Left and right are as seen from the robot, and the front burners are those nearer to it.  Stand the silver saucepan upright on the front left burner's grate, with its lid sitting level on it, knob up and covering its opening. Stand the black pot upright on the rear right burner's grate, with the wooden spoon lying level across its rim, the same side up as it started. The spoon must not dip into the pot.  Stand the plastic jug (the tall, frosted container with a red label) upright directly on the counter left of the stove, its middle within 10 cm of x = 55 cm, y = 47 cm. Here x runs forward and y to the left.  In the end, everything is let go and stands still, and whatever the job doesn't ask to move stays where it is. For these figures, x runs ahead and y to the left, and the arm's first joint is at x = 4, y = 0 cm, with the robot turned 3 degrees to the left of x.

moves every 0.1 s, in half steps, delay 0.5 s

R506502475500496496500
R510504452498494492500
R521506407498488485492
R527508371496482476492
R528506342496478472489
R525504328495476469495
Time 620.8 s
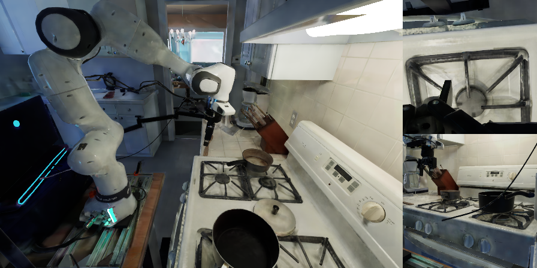C527 R505599420478598498513505599083e412491382

R521502326495476466490
R520502328495476466494
R521504330494474468490
R522504333495474469495
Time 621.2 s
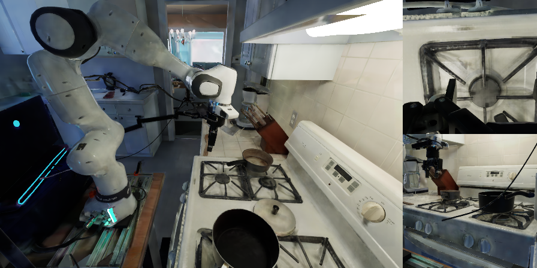C527 R510601409484599496509506599075e410491381

R523506334494476471491
R525508335493476473495
R526520350494478475491
R527534367495480478495
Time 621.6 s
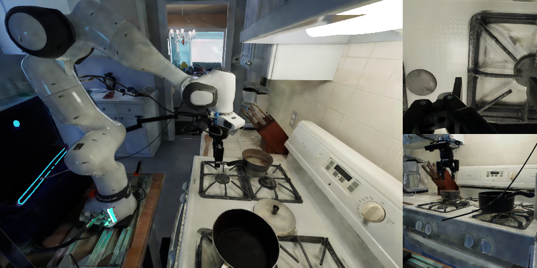C527 R516602380501600492498508600063e404491378

R526548411495484485500
R524556445496488491500
R518544474498492496500
R513526489498494496500
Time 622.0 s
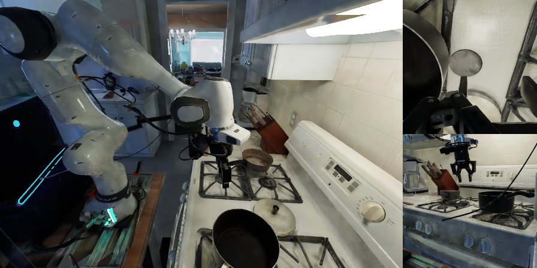C527 R520603358513599491491510599053e402491376

R509510494
R508498495
R506496494
R505496496
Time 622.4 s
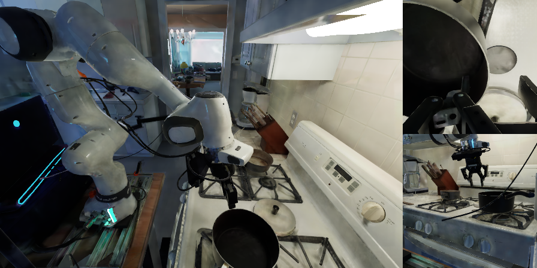C527 R523609344521597491486512598049e406491374

R503496495
hold
hold
hold
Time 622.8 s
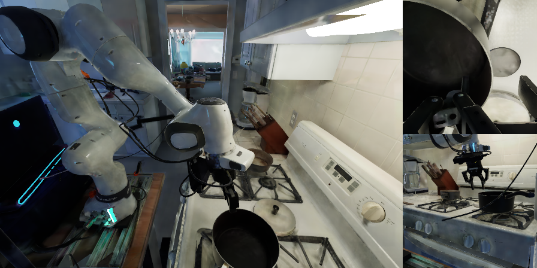C527 R524612344521597491485513598049e409491373

hold
R498500503
R498500503
hold
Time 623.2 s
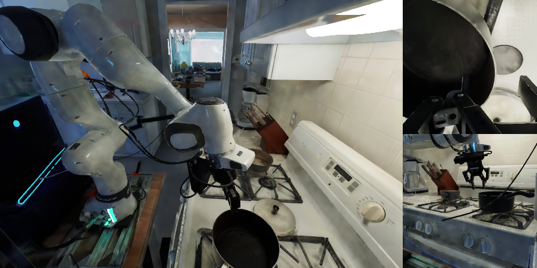C527 R525611343522597490484514598049e409491373

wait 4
R503518502
R508536502
R513556501
R519574500
R522574499
R523570497
R520550498502502504460
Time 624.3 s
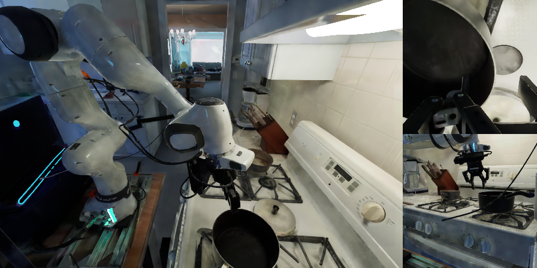C527 R525612343523597490483514598049e410491373

R517534499501504503460
R515518498501502503460
R516508496502502501464
R516506496502502501474
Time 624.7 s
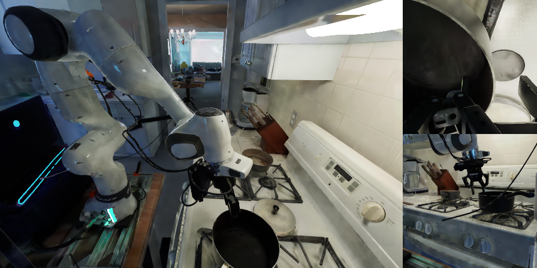C527 R526620344524597490483514597049e415491372

R516506496502502501483
R514506499501502503492
R512508500
R512488500
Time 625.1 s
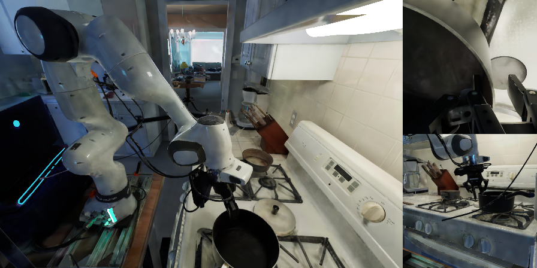C527 R526624344523597490483514598023e420492372

R511470502
R514452508
R521436515
R521436512
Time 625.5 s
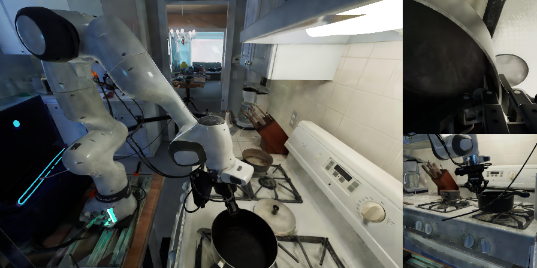C527 R527624344523597491484513598004e421492372

R518440509
R508450502
R503456499
R500458500
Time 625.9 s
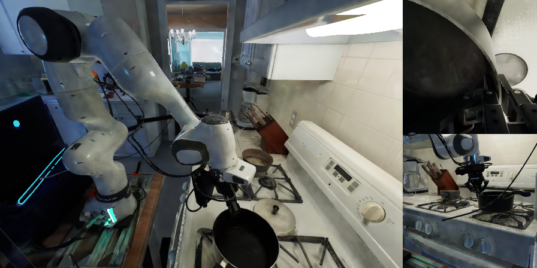C527 R528624344521597491483513598004e421492372

R500458500
R501460498
R499470497
R498482496
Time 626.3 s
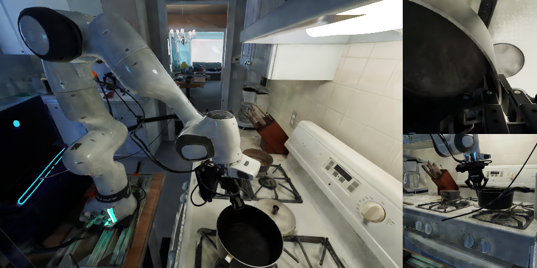C527 R530621346521597491483513598004e421492372

R496496495
R496506495
R498510496
R498510499
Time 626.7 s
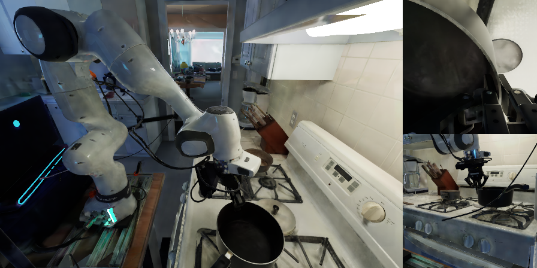C527 R530617346521597491484512598004e419492372

R500510500
R502508501
R503506499
R505504499
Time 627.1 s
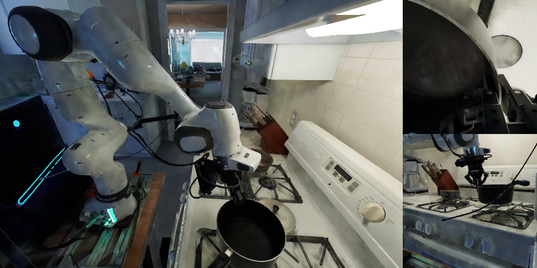C527 R530615346522597491484513598004e416491373

R505504499
R505502499
R507500497
R508500498
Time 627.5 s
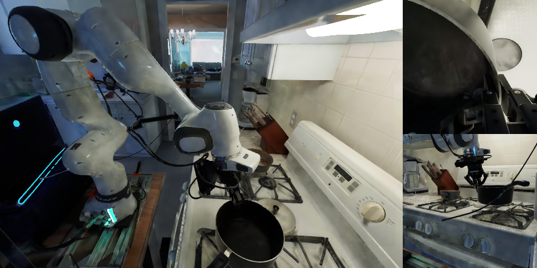C527 R529615346521597490484513598004e416491373

R505498499
R505498499
hold
hold
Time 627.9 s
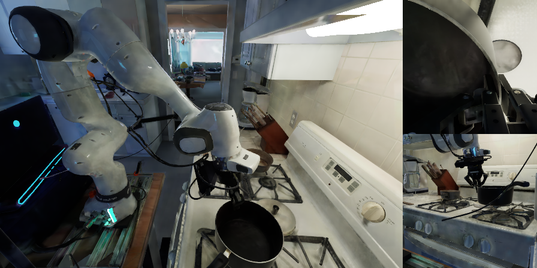C527 R529616346521597490484513598004e417491373

hold
hold
R526498492500508500496
R550498486500518500496
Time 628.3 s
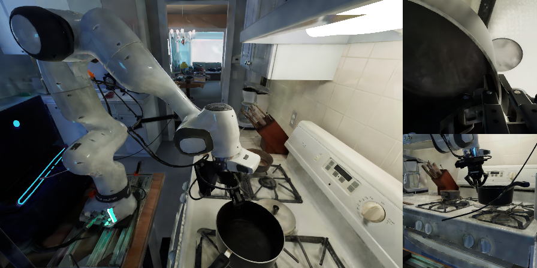C527 R530616346522597490484513598004e417492372

R595500474500532500496
R629502464499542502496
R656508454500548504496
R671512449500552507496
R677516443502550508496
R679520440500548507496
R676522438500544507496
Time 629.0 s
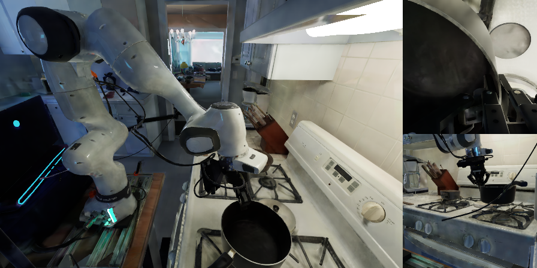C527 R537614343523597488494513599004e423493372

R673524439501540510496
R636542449501532510496
R605560461502524508496
R560564478502514508496
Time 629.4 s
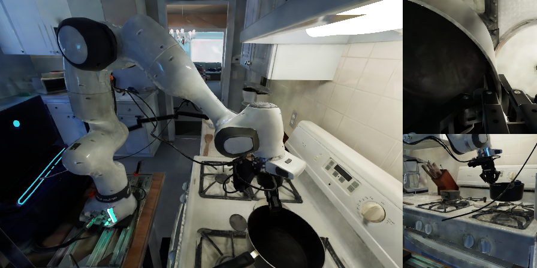C527 R560614336521596483519513597004e442498370

R527560491502508508496
R505546499502504508496
R495532501502502508496
R492516502503502507496
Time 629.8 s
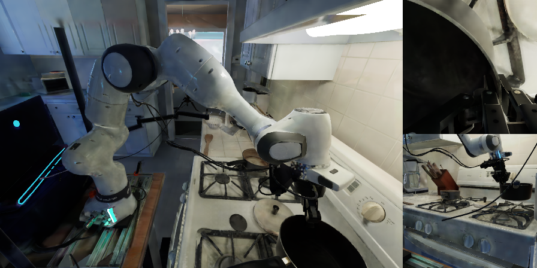C527 R583616328517596480537513592004e461510368

R489510503503502507496
R488512504503502507496
R488512504503502507496
R488512504503500507496
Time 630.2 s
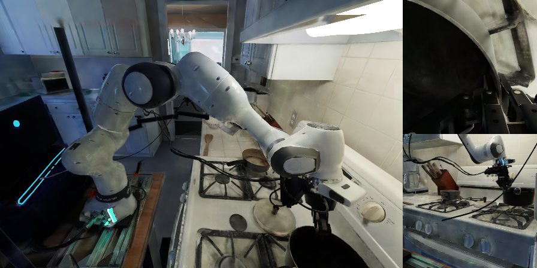C527 R590625326516596479541513590004e470518366

R488512504503500507496
R488512504502500508496
R488512504500500507496
R490510505
R492508505
R493506503
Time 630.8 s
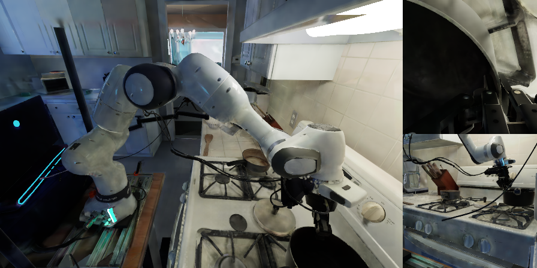C527 R590625325516596479541513590004e470519366

R496506502
R497504501
R497504501
R497504501
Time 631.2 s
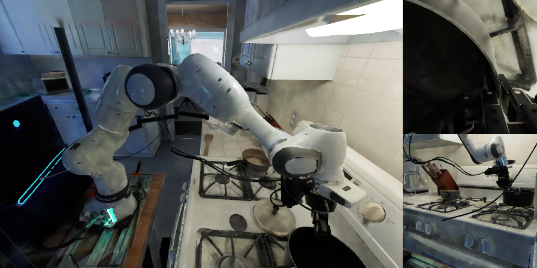C527 R589626326513597479541514590004e471519367

R497504501
R497504501
R497504501
R497504501
R497504501
R497504501
R497502501502500501540
R500500500502500501540
R500498500500500500540
R505494499501500498533
R502464504499498497524
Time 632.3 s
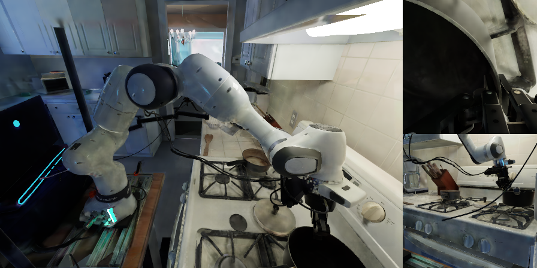C527 R589626326513597479541514590004e471519367

R498438511499498497516
R491400539499496497507
R481368566499494497500
R474386613498486496500
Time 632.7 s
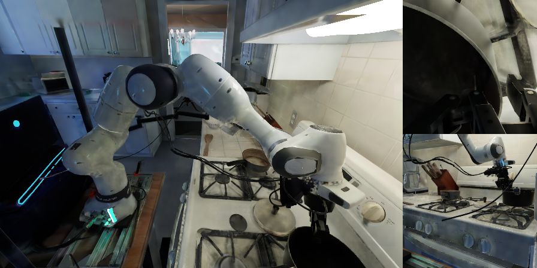C527 R588627326512597480541514590029e471519367

R464418649497480498500
R454456673495476497500
R451482681495476497500
R452490679493476496500
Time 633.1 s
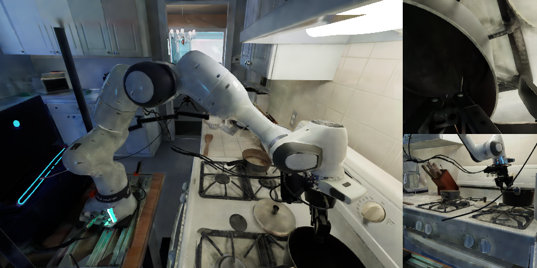C527 R588622328512597480541513590049e469517368

R457488675494474491500
R464486672495474490500
R465486670495474490500
R466486671495476490500
